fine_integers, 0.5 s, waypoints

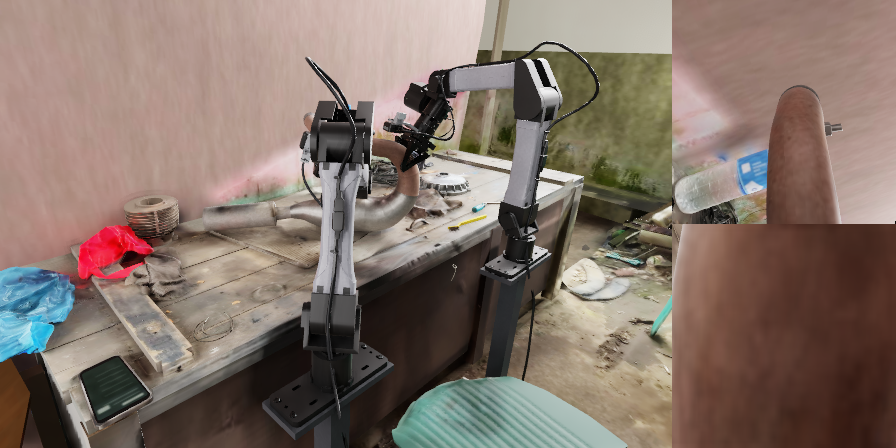R 328 -240 210, 25 52 -82, 91 -40 2, 54. L 426 -54 280, 94 -29 16, -23 -23 94, 94. Camera -410 685 519, 68 -63 -38, -68 -73 0
32791,-23973,21001,-22805,-14944,-7388,5407,42569,-5446,27985,13625,7210,12785,9400

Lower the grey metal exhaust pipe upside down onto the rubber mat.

32937,-23442,21768,-22479,-14581,-7490,3573,39764,-7551,27287,12246,7535,11658,9400
